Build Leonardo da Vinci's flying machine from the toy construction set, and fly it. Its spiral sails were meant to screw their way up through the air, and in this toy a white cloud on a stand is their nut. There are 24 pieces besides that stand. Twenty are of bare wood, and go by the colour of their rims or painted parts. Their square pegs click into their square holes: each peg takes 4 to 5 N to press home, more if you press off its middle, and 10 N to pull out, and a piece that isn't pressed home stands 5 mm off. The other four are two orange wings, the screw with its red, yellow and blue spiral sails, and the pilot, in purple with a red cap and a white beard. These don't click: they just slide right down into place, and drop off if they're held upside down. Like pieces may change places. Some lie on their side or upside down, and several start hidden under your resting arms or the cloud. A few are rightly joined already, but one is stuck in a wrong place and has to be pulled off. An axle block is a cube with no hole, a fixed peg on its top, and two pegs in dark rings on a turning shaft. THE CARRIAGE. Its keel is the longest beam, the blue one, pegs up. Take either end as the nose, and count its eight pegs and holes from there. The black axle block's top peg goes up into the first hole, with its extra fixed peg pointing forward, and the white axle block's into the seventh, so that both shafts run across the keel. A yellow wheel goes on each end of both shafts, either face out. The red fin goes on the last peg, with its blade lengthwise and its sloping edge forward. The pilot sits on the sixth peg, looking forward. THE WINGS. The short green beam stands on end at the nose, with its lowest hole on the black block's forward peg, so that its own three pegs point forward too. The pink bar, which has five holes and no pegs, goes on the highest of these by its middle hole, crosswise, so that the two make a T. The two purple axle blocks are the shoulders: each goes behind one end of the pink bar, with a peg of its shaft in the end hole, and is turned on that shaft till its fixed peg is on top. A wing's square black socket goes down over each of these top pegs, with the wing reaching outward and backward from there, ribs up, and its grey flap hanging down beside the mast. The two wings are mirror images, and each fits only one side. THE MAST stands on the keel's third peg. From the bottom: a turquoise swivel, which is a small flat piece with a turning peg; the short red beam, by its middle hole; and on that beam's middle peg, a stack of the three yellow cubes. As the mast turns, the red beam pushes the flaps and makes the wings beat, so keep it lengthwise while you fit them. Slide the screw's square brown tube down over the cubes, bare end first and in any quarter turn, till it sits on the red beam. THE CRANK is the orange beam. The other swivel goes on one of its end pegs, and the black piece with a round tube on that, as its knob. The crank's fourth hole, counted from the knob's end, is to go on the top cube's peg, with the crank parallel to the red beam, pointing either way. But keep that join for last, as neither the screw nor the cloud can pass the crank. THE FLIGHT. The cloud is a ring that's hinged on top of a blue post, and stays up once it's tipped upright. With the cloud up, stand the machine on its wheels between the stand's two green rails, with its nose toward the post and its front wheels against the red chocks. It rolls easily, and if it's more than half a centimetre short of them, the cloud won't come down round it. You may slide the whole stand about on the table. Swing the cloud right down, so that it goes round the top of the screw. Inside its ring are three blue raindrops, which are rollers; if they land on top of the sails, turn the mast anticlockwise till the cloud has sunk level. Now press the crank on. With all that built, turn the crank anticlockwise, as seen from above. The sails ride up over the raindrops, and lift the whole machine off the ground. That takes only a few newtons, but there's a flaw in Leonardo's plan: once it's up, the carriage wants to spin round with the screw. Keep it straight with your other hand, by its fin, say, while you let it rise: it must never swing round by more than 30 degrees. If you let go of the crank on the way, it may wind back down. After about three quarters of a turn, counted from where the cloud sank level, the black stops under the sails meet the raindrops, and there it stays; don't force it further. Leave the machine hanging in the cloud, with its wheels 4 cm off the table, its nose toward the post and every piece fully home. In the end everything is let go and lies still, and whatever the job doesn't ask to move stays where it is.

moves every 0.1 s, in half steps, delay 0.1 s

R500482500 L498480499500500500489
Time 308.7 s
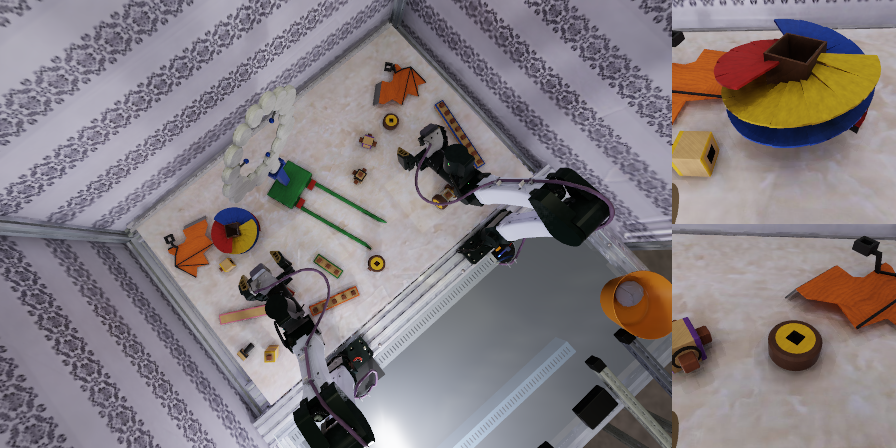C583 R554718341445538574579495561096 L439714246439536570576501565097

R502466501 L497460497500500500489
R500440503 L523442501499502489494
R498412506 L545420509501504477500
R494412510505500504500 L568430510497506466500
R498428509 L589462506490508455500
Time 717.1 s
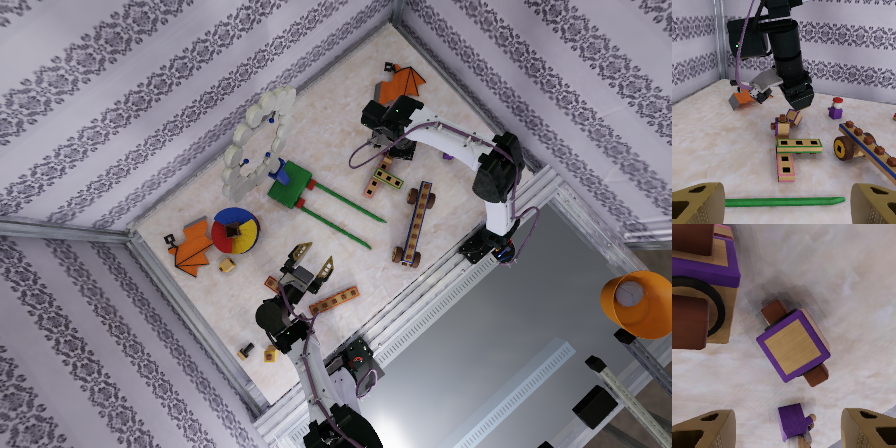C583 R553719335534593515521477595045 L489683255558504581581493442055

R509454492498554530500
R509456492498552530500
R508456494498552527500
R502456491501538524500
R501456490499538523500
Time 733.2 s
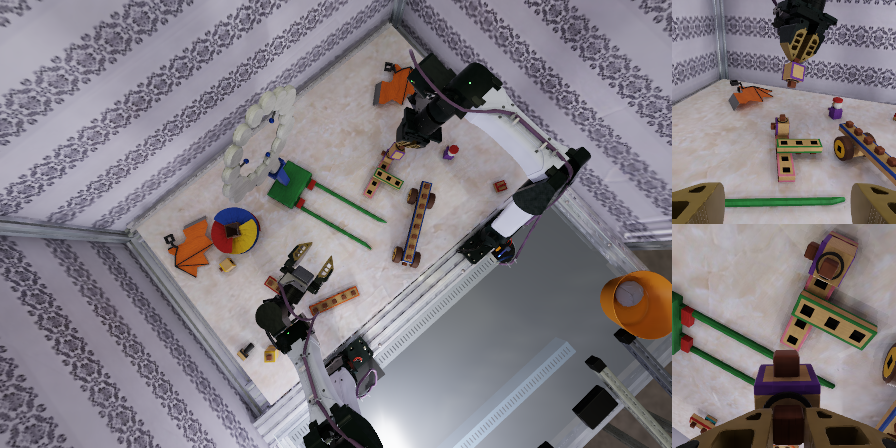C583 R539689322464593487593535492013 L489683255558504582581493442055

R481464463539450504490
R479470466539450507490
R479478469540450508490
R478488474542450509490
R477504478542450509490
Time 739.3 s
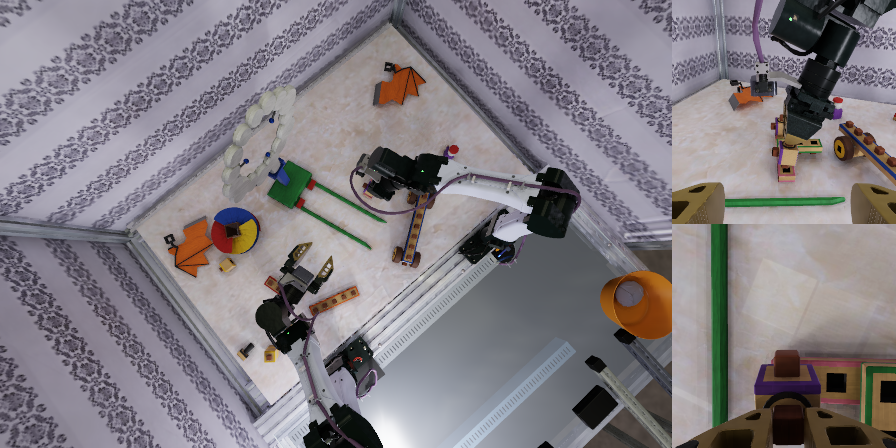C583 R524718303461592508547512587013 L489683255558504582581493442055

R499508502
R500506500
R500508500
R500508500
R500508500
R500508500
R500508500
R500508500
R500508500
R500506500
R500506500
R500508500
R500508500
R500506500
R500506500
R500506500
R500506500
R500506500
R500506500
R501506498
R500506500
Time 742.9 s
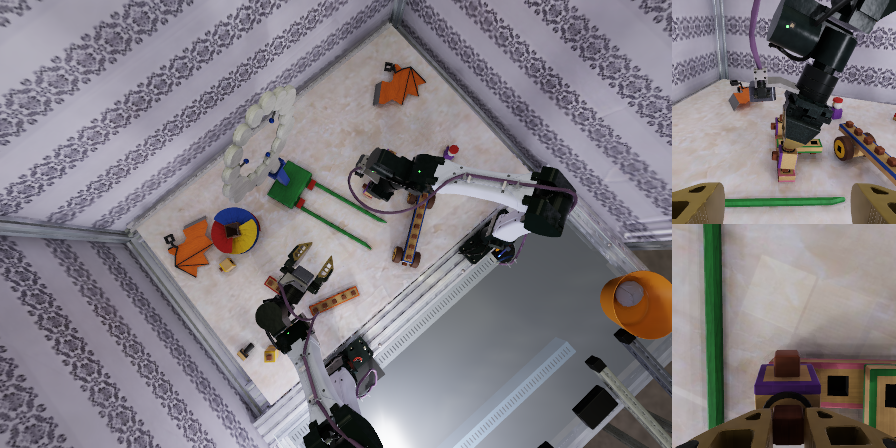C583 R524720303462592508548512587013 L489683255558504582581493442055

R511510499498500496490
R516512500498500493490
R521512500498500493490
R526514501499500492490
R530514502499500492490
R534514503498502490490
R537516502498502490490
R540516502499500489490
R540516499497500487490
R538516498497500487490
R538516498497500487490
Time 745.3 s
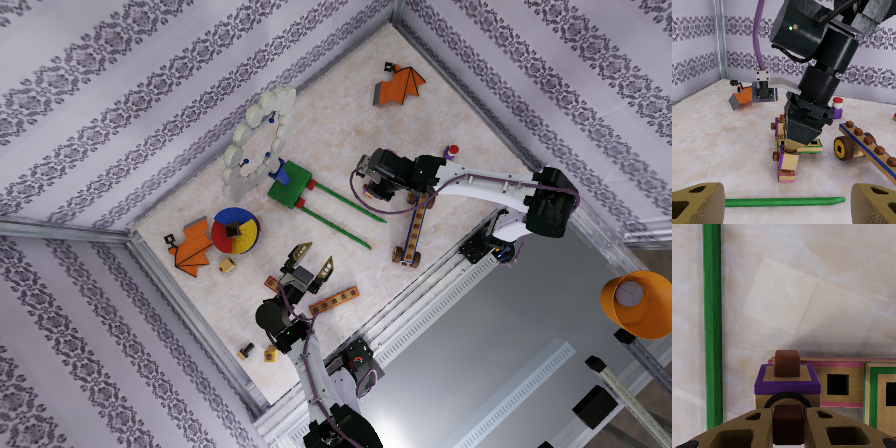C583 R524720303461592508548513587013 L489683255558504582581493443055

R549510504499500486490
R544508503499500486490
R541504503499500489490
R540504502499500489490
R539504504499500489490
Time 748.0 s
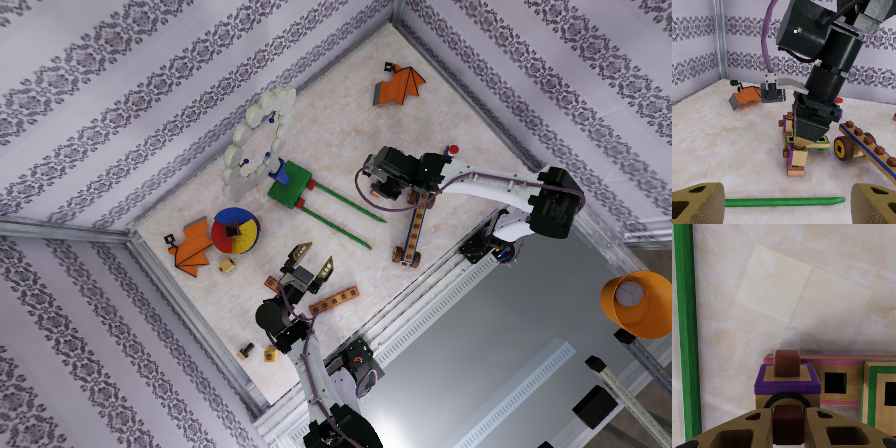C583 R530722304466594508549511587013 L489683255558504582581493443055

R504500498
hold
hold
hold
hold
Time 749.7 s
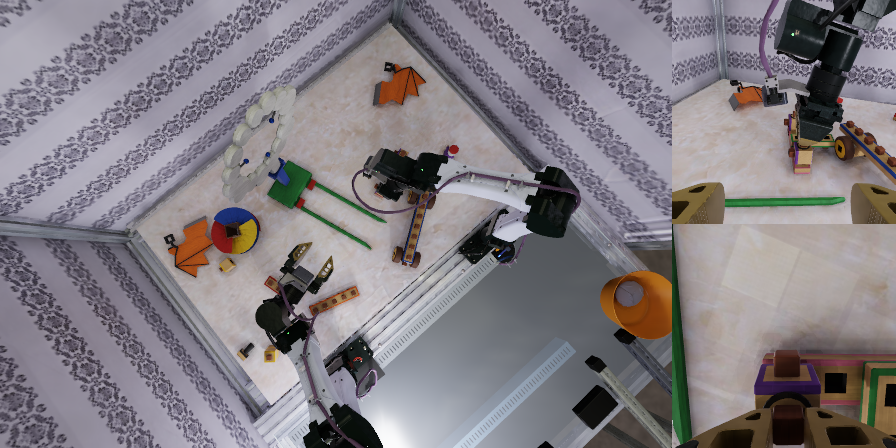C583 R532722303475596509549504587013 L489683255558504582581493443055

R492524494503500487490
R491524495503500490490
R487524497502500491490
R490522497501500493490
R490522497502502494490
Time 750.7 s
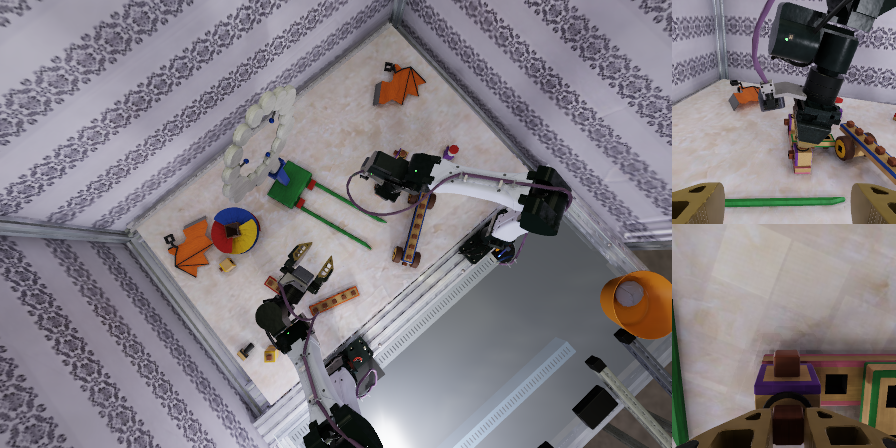C583 R532723303480597510549501587013 L489683255558504582581493443055

R531568479492500475490
R512548486496500486490
R491526495501500496490
R479512500505500504490
R466498506507500511490
R468498507508500509490
R468500507508500509490
R468500507508500509490
R468500507508500509490
R468500507508500509490
R469500506506500508490
R469500506505500509490
R471500507504500508490
R471500507504500508490
R471500507502500510490
R471500507502500510490
R471500507502500510490
R472500505502500510490
R471500507502500510490
R472500505502500510490
R472500505504500508490
R472500505504500508490
R472500505502500510490
R472500505502500510490
R472500505502500510490
R472500505502500510490
R472500505502500510490
R472500505502500510490
R498514499500502500490
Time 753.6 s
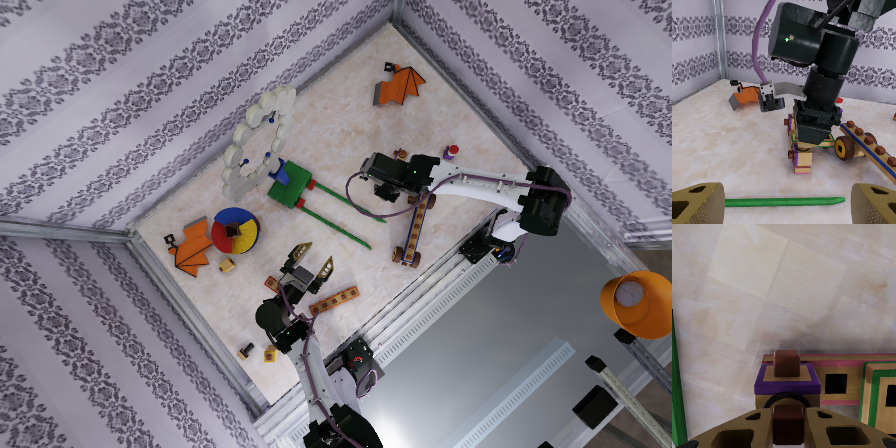C583 R532723303481597512549499587013 L489683255558504582581493443055

R527526489496502492490
R533530486495502491490
R548546480491502482490
R564564473486502473490
R568568471486502470490
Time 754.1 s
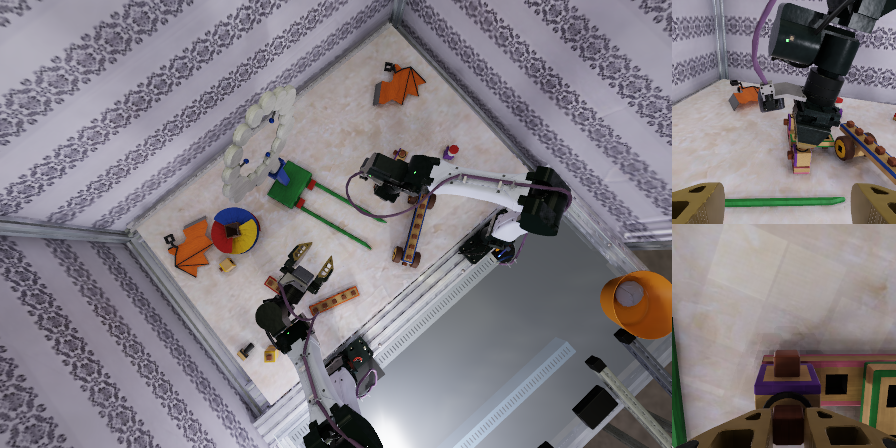C583 R532723303480597512550499587013 L489683255558504582581493443055

R570570470486502467490
R570570470486502467490
R570570470486502467490
R552552478490502478490
R533534486493502486490
R516516493498502496490
R500498500502502504490
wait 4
R503480500 L509498502510504513500
R503462500 L517498501519506524500
R503432500500504506490 L521496500527508533500
R503404500499504507490 L524494499530510539500
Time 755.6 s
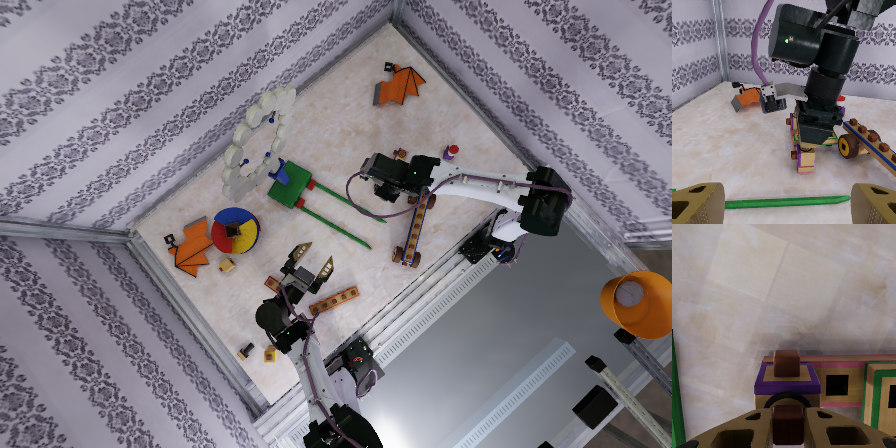C583 R532722303480597512550499587013 L489682255558504581581499442055

R504406498499504507490 L521494497525510532500
R509410495493512518490 L524494496527510533500
R516416490487520525490 L525492495530512536500
R514412486480524536490 L531490494535514540500
R509410486477528543490 L532488493539514543500
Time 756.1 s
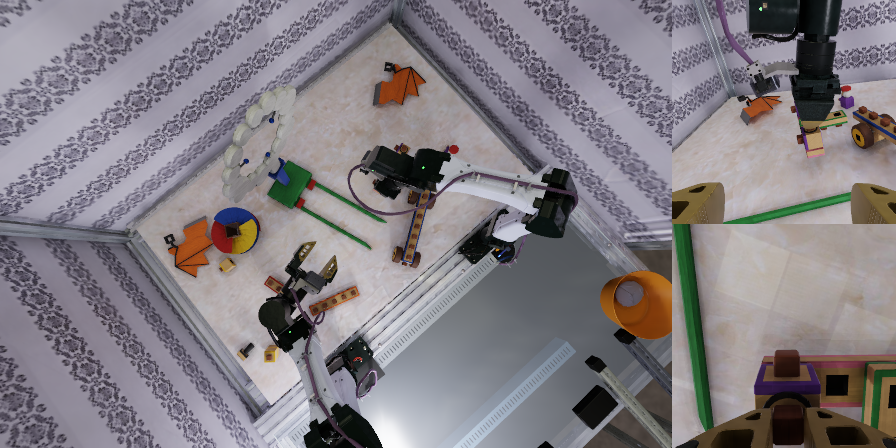C583 R530711304475596513555503584013 L491682256560503580577522441055

R507414485473528545490 L534486494542516543500
R500420482471526547490 L534488494542516543500
R493418481470522548490 L534490494541516542500
R488414480470522551490 L532494496541516542500
R487406481471520554490 L531496497539516541500
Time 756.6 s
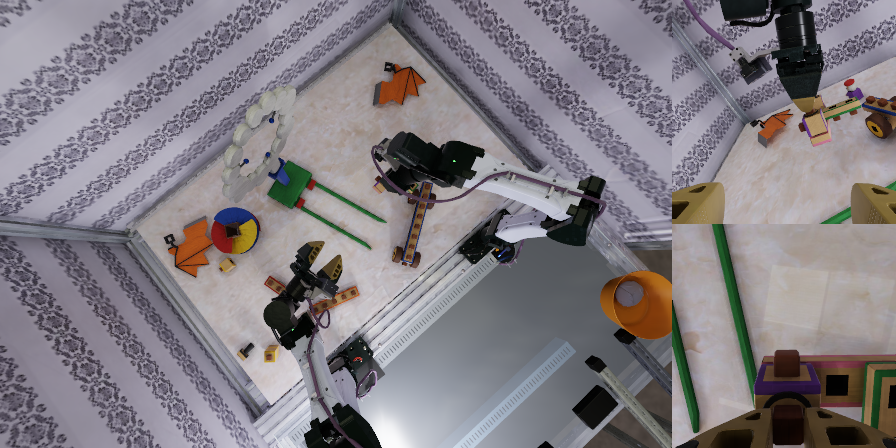C583 R531699303457590507566526571013 L496680255565501576564552444055

R485402480471518556490 L533498499540516539500
R484400479471514556490 L530498502540516539500
R484396476470512558490 L529498503540516539500
R482392475468508560490 L527498505542514538500
R482388472468506560490 L527494505543514539500
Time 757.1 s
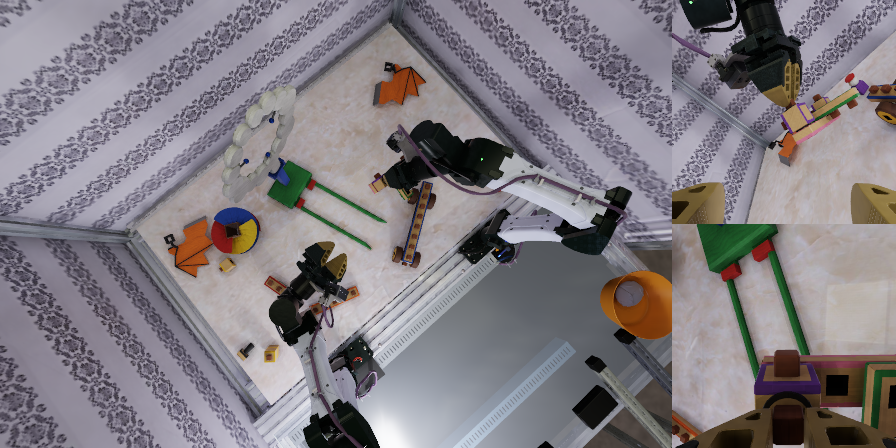C583 R529686301435576500565555552013 L501680255570500571544578456055

R482384469470502561490 L526492506544514537500
R481380466469498562490 L525490508546516539500
R481376463469492562490 L525490511546516539500
R481370460469488562490 L525492511546514536500
R480368455470482561490 L526492509546514536500
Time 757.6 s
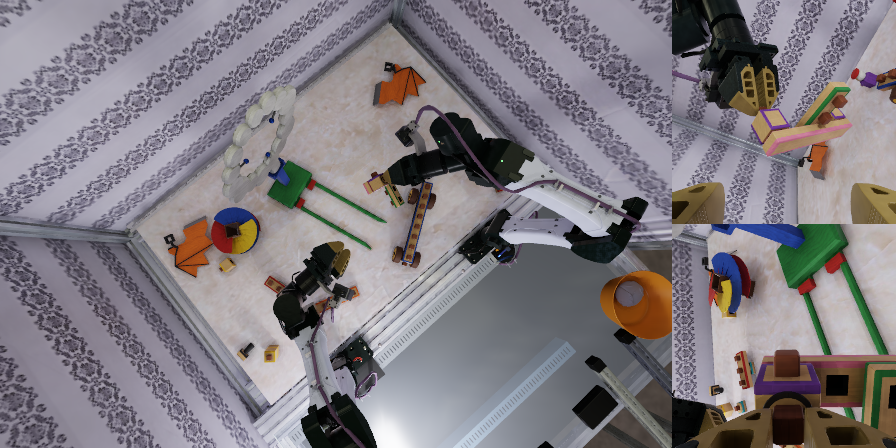C583 R525672298417556491550579535013 L505679257575499566523594475055

R483366449471478559490 L524494509546514536500
R485368440471470556490 L525492511547514534500
R485370430472464555490 L525494511547514534500
R486392420475456552490 L528498513538512527500
R484414416477452549490 L530496517530510520500
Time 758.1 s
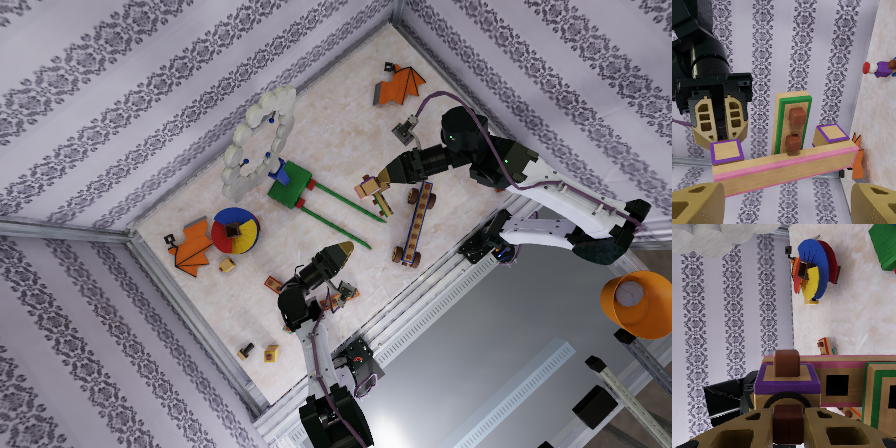C583 R520659292409534477529593521013 L508679258579498561505600496055

R489454423481452541490 L524496515520506514500
R493478434486456535490 L514498512512504507500
R500490450490462531490 L505498509506502505500
R505486457496468530490 L502500510
R509474461501472530490 L502500510
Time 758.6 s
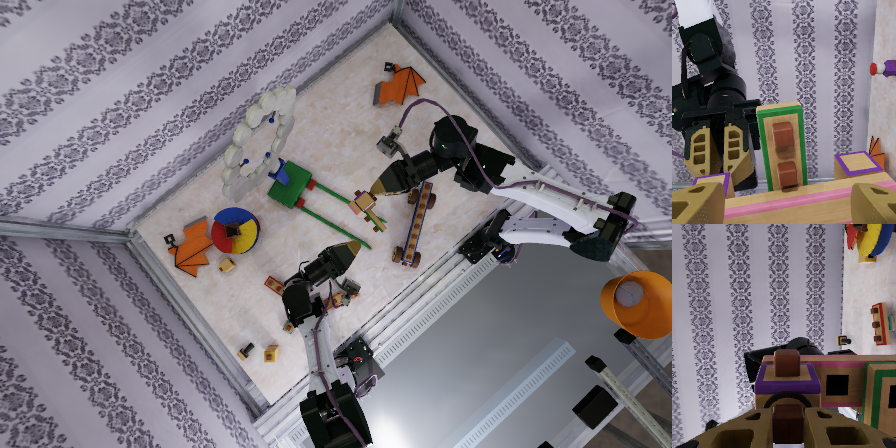C583 R516660284411516457513599509013 L511678259582498558497600507055

R513472466504476527490 L504502508
R514474470505478525490 L504502508
R515484473503478521490 L504504508
R515492476503478518490 L504504508
R515494479503480518490 L504502508
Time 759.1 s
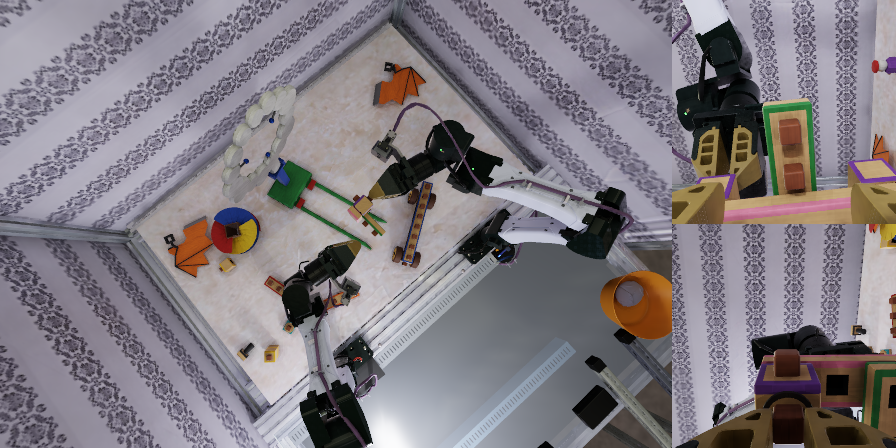C583 R515660283413509451506600507013 L511678259582498558497600508055

R517490480503482518490 L504502508
R518484481504484517490 L504504508
R517478483506486515490 L504504508
R518476484508488515490 L504504508
R517480486507490514490 L504502508
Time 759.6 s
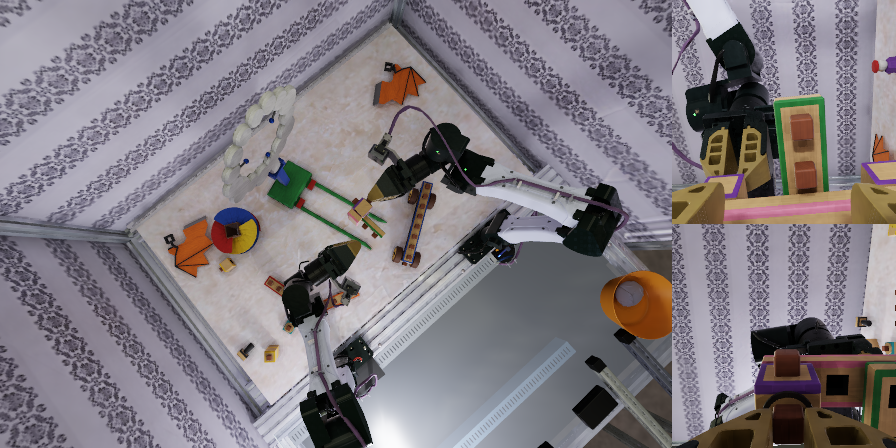C583 R515662282415506448504600505013 L511678259582498558497600508055

R517480486507490514490 L504504508
R517480486507490514490 L502504507
R517482486507490511490 L500506506
R517484486507490511490 L502506507
R517484486507490511490 L502506507
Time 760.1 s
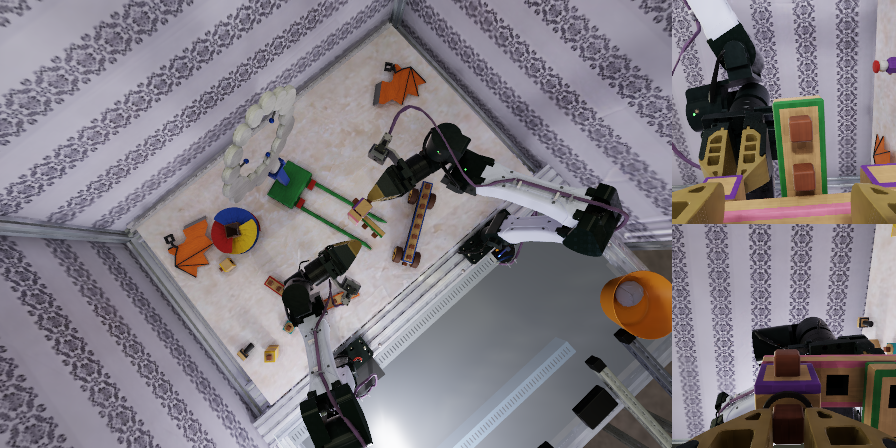C583 R515661282415506447503600506013 L511677259582498558497600508055

R519484487507490511490 L500506506
R517484486507490511490 L500506506
R517484486507490511490 L502506507
R517484486507490511490 L502506507
R519484487507490511490 L500506506
R517484486507490511490 L500506506
R516486487505492509490 L502506507
R515486489505494509490 L500506506
R513486490505494509490 L500506506
R513486490505494509490 L500506506
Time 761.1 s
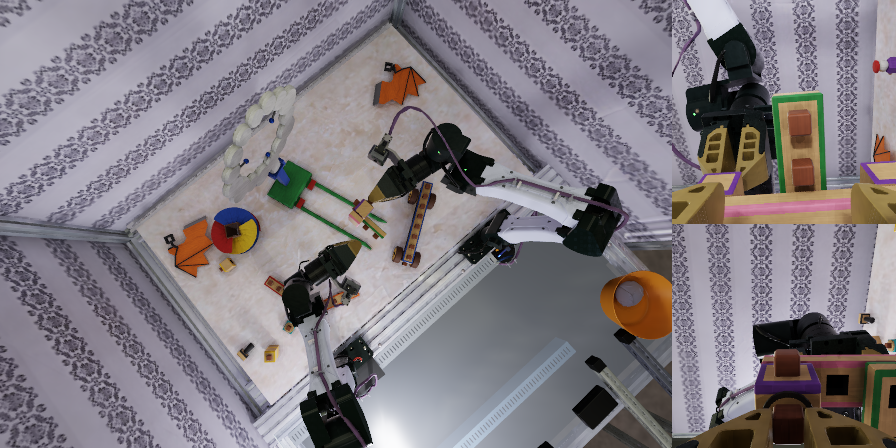C583 R516661281416505446502600506013 L511677259582498558497600508055

R513486490505494509490 L500506506
R513486490505494509490 L502506507
R513486490504494508490 L502504504
R513486490505494507490 L503502503
R513488490505494507490
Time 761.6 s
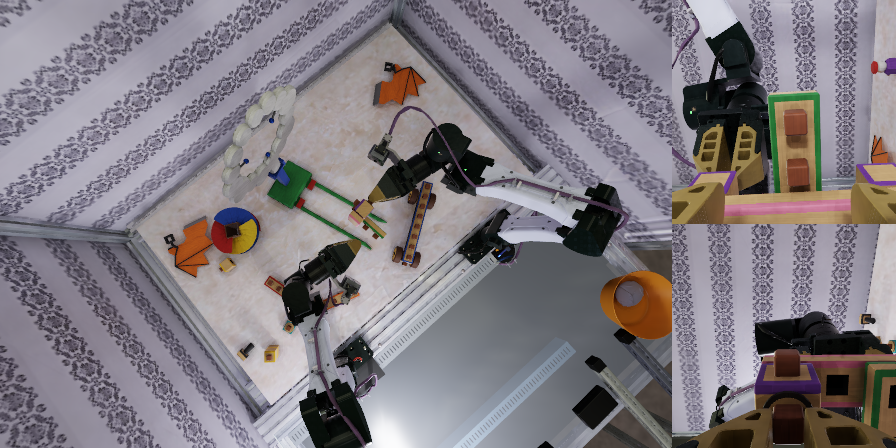C583 R516661281416505446501600506013 L511678260582498557497600507055

R513488490505494507490
R513488490505494507490
R512488489505494507490
R512488489505494507490
R511488491505496507490
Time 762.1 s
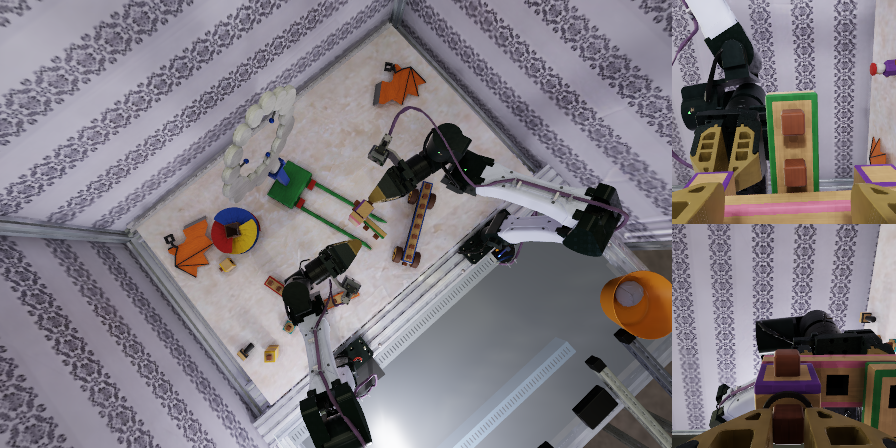C583 R516661281416505445501600506013 L512678260582499557497600506055

R512488492505496507490
R511488493505496507490
R511488493505496507490
R511488493505496507490
R509488492505496507490
R509488492505496507490
R509488492505496507490
R511488493505498507490
R511488493505498507490
R509488495505498507490
R509488495505498507490
R508488494505498507490
R509488492505498507490
R508488494505498507490
R509488495505498507490
R509488495505498507490
R509488495505498507490
R508488494505498507490 L502502507500500497510
R508488494505498507490 L504504511497500495510
R508488494505498507490 L507504516498500493506
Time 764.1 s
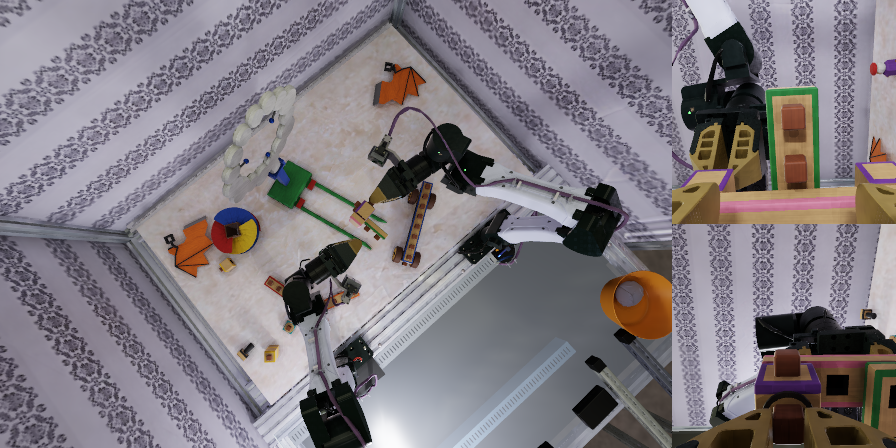C583 R516661280417505444501600506013 L512678260582498557498600506062

R508488494505498507490 L504500511498500493500
R508488494505498507490 L504498511500500494500
R508488496505498507490 L505496512498500493500
R508488496505498507490 L505496509
R507488495503500505490 L503498505
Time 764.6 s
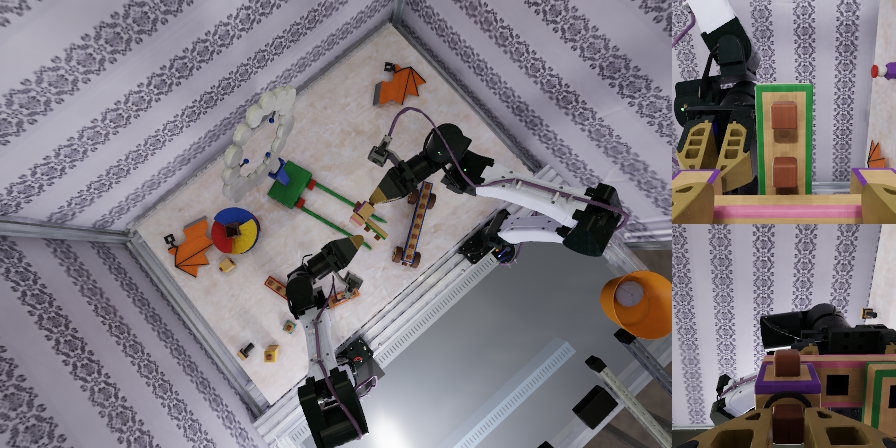C583 R516661280418504444501600506013 L513679263582497557501600504065

R505490497503500505490 L499496502
R505490497503500505490
R507488498503500505490
R505488497
R505490497
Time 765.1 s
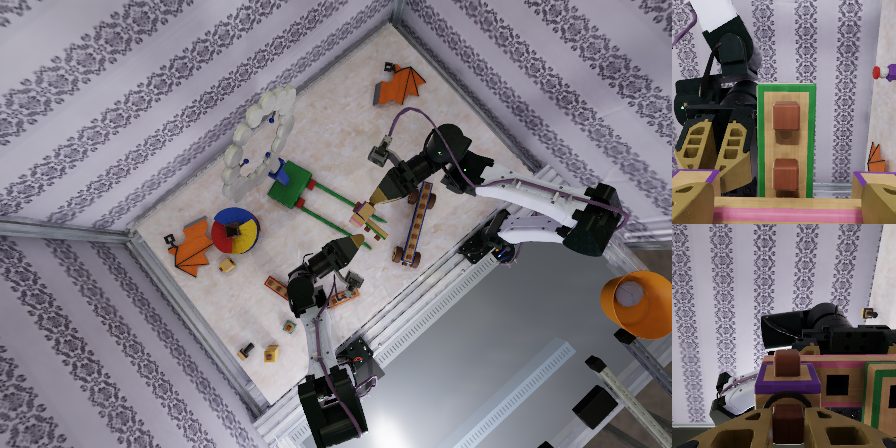C583 R517661280418504443500600507013 L514679263582497557501600504065

R505490497
R505490497
R505490497
R507490498
R505490497
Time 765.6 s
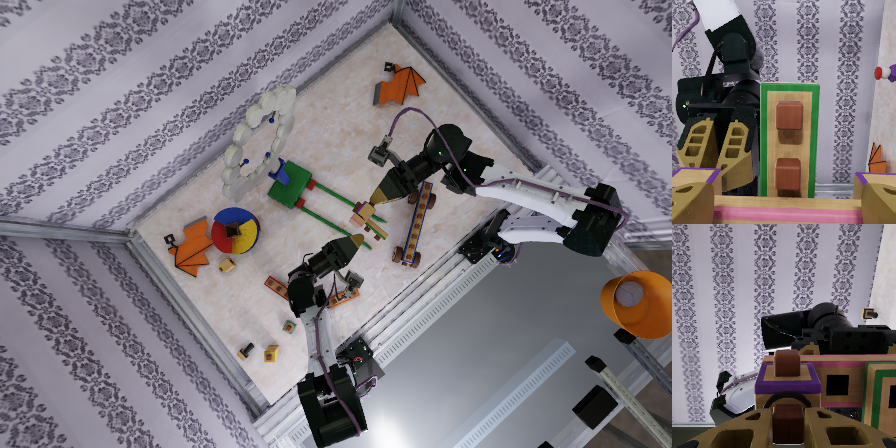C583 R517660280418504443499600507013 L514679263582496557502600504065

R504492498
R503494500
R503496500
R503496500
R503496500
R503496500
R503496500
R503496500
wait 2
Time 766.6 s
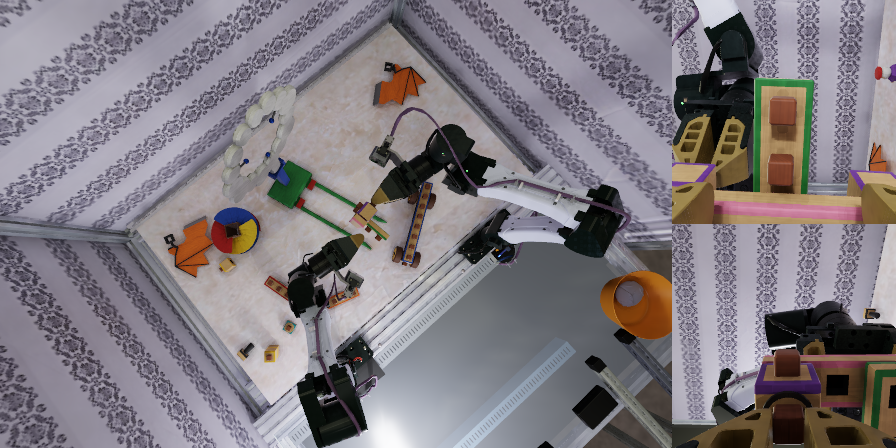C583 R517659279418503443498600508013 L514679263582496557502600504065

hold
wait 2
L512496505503498503500
L522490508505496507500
L522488508505496507500
L524484509505498507500
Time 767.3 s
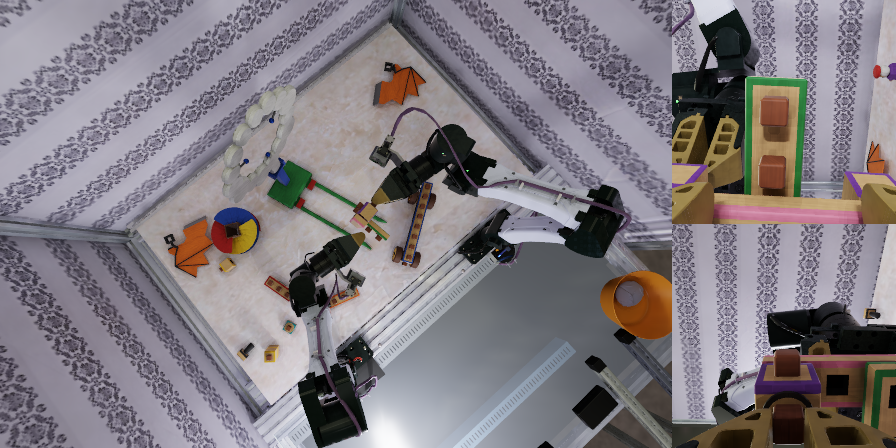C583 R517659279418503443498600508013 L515680264582497558502600503065

L521478510508498506500
L521480510509500505500
L520482507507500504500
L514482502507500504500
L515484504506500502500
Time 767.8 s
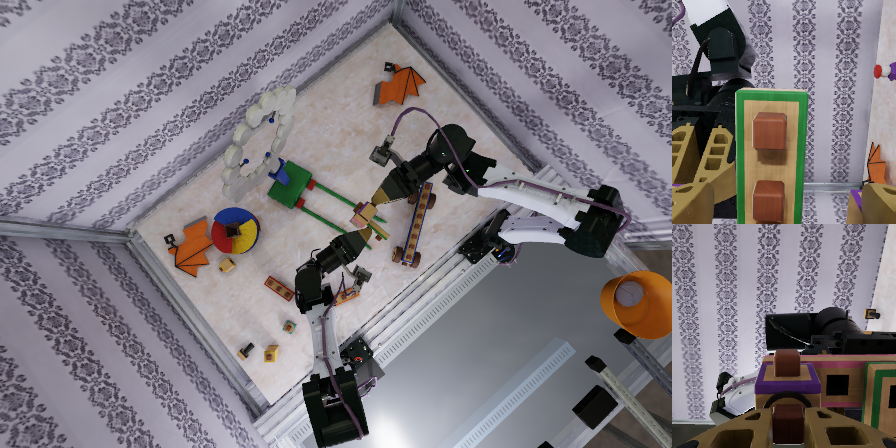C583 R517659279418503443498600508013 L518679267581497558501600503065

L516484506506500502500
L520482507507500504500
L516486503505502504500
L510488501
L506488500
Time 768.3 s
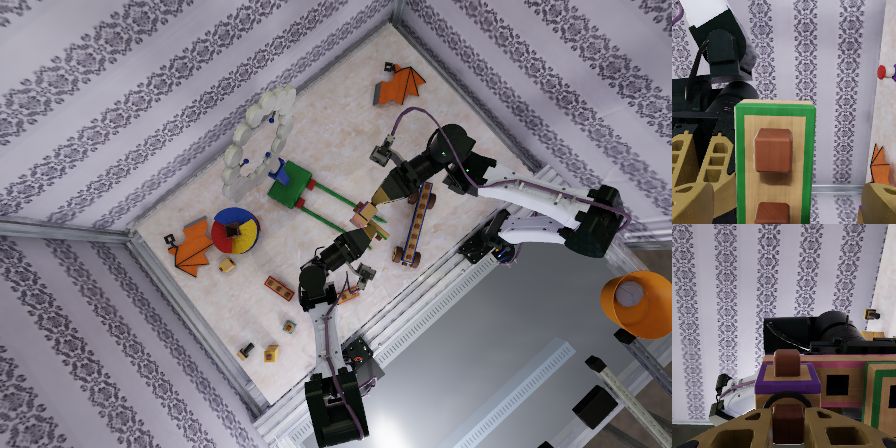C583 R517659280418503444498600508013 L520679268581497559500600504065

L504488498
L505488497
L505488497
L505488497
L505486497
L505488497
L505488497
L505488497
L505488497
L505488497
L505488497
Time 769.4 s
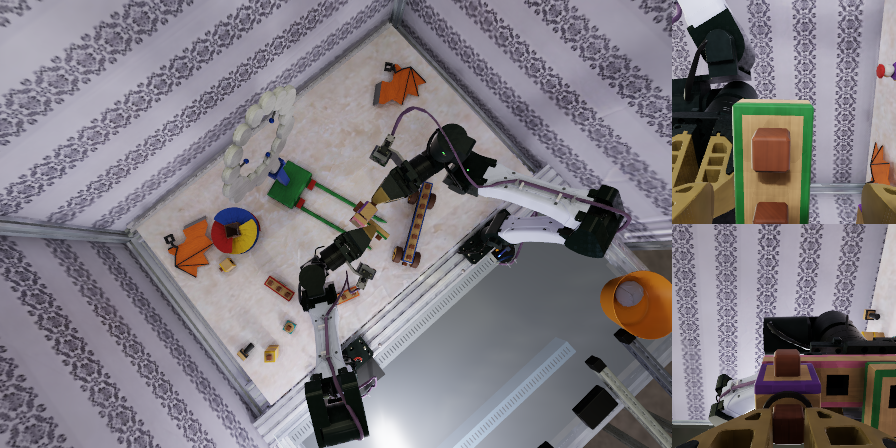C583 R517659280417503444498600508013 L520679268581498559500600504065

L505486497
L503488497
L503488497
L500492497
L500492497
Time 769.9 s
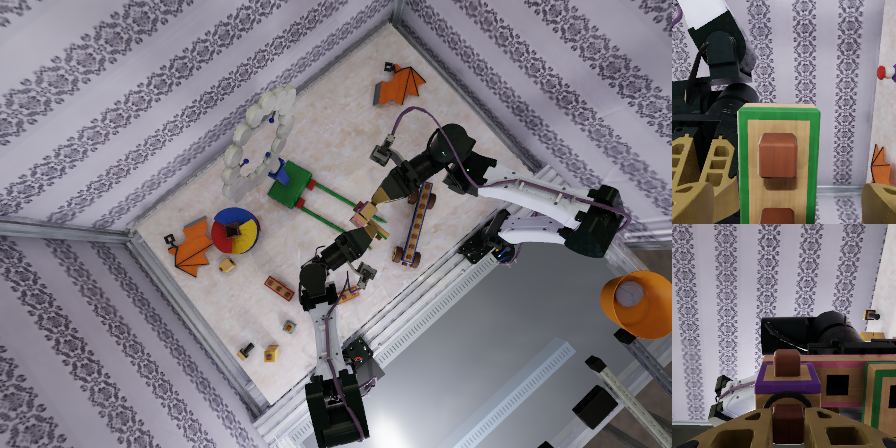C583 R517659280417503444498600508013 L521678268581498558499600504065

L500492497
L500492497
L500492497
L500492497
L500494497
L501496498
L501498498503500500460
L501498498503500500460
L501498498503500500460
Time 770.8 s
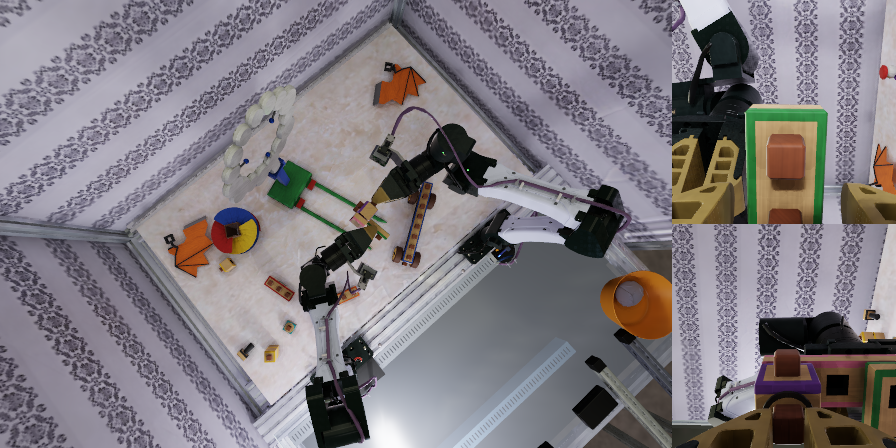C583 R517659280417503444498600508013 L521678268581498558499600505039

L501500498503500500469
L501500498503500500470
L501500498503500500470
hold
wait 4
R499502502498500499524
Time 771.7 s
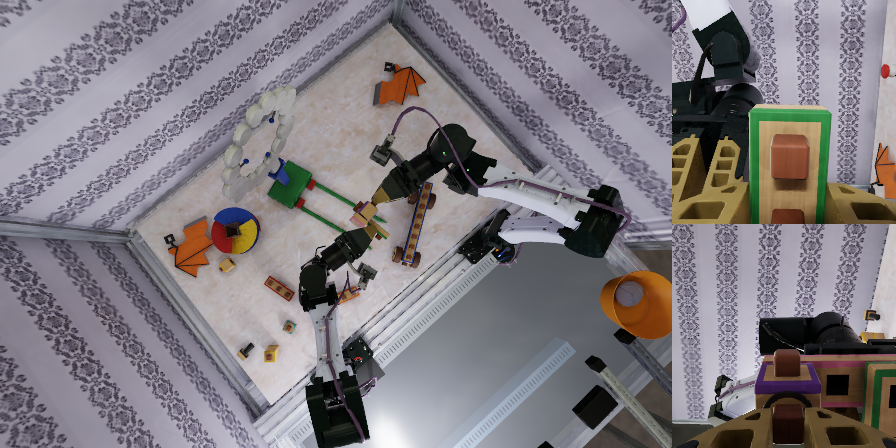C583 R518659280418503443497600509013 L521677268581497558499600506031

R499502502498502499524
R499504502500502497519
L500508500
R499504502 L500512500493500499490
R499504502 L500512500493500499490
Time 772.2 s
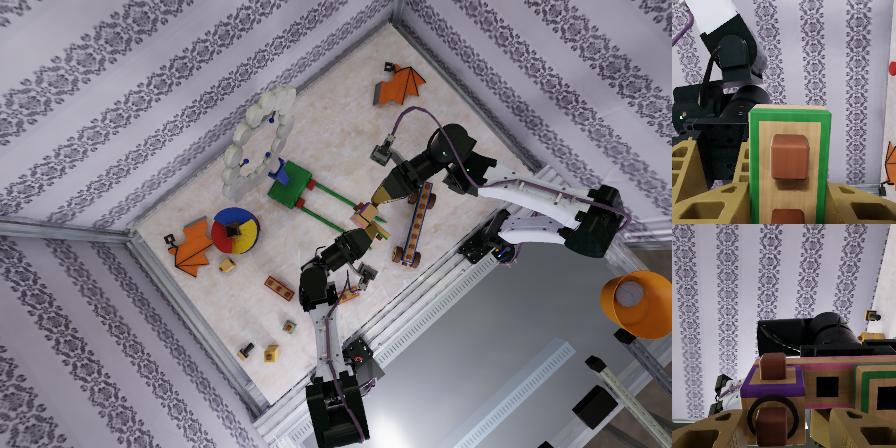C583 R518659280418502443497600509035 L521676268581496558499600509031

R509504511 L500512500493500499490
R520504517 L500512500493500499490
R526504516 L500512500493500499490
R525506513 L500512500493500499490
R522510508 L499510502493500499490
R520514507497496495500 L499510502493500499490
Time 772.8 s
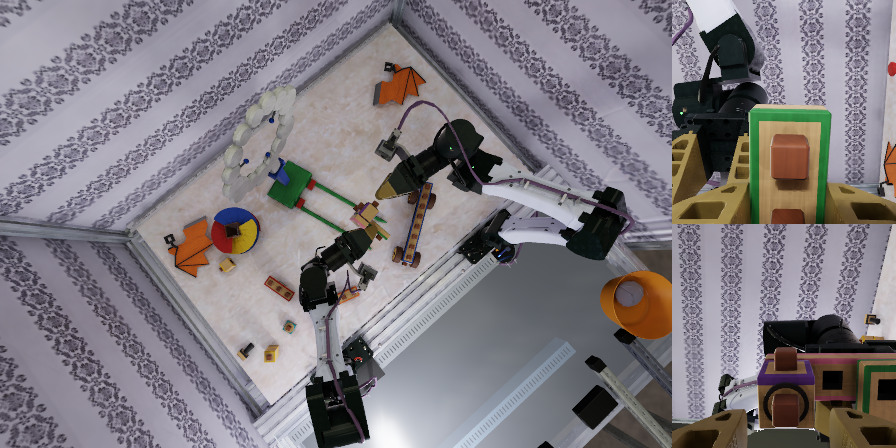C583 R520657282417502444495599510035 L521676268581496558499600508031

R521516510497496495500 L500508500
R521514510498498496500 L500506500
R522510508 L500504500
R517508504
R514508502
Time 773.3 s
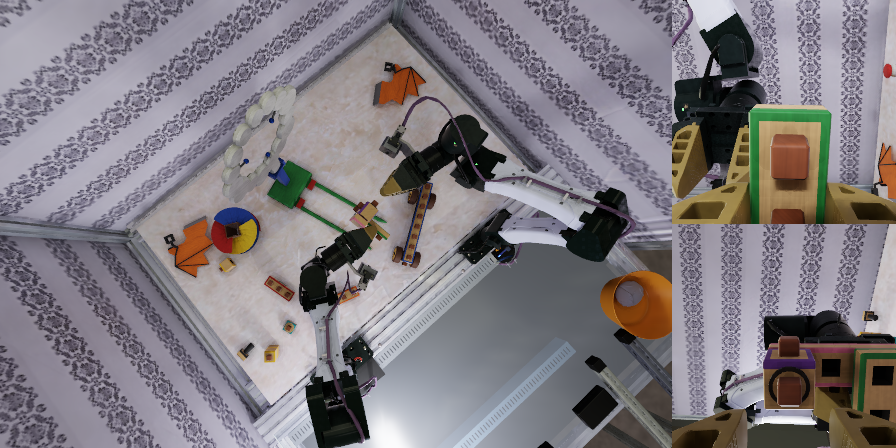C583 R523658284417502444496599509035 L521677268581497558499600507031

R508512499
R506512500
R506512500
R506512500
R506512500
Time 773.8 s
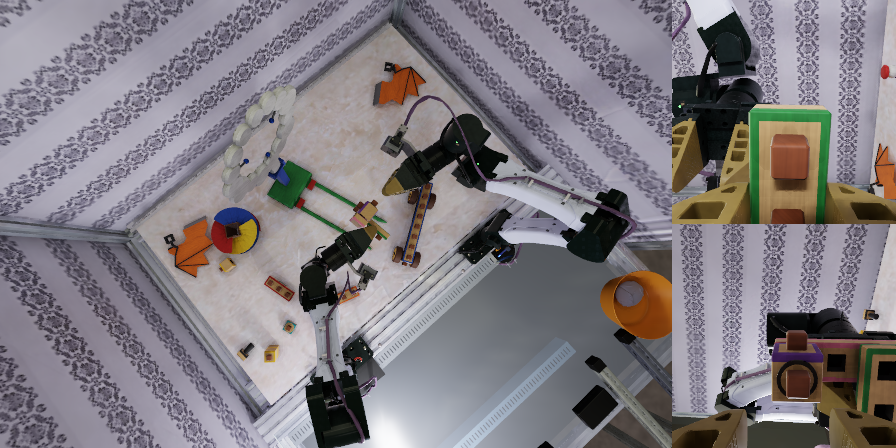C583 R524657284417502444495599509035 L521677268581497558499600505031

R506512500
R506512500
R504510501
R503508503
R502506501
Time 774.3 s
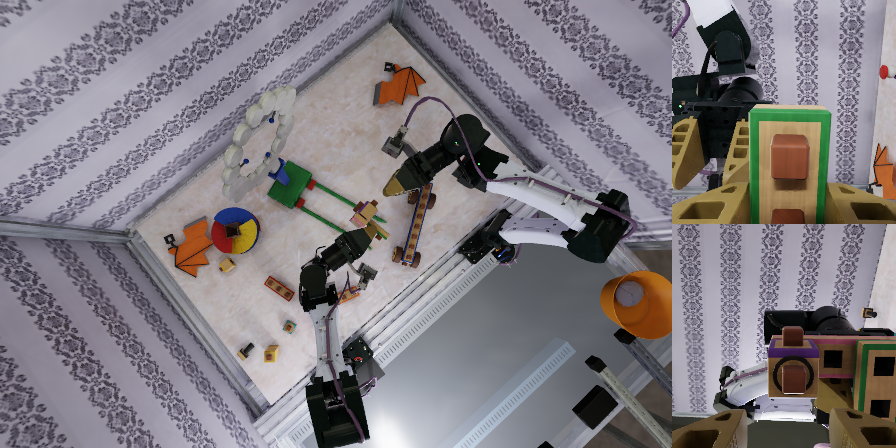C583 R524658284417502444496600509035 L521678268581498558499600505031

hold
hold
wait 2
R510516501512506502530
R520530498525514505530
R525540498539520507516
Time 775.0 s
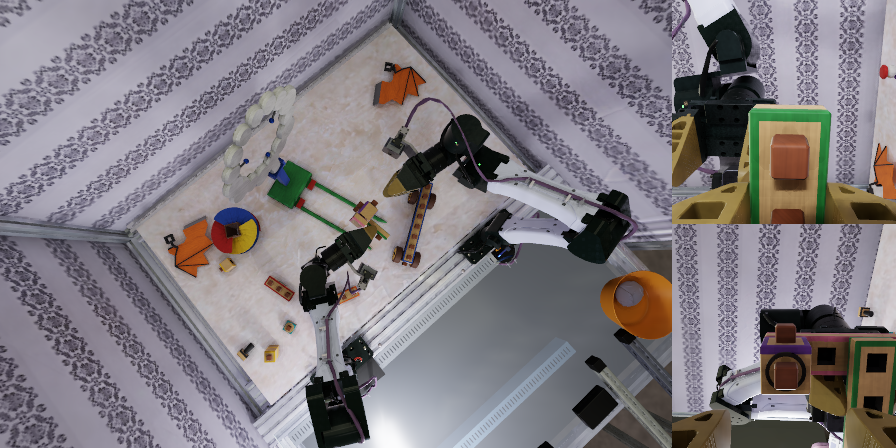C583 R525660284417503444496599511057 L521678268581498558499600505031

R524544502546524507500
R522550505551522504500
R519558505552520500500
R520562507554518495500
R522562505555514494500
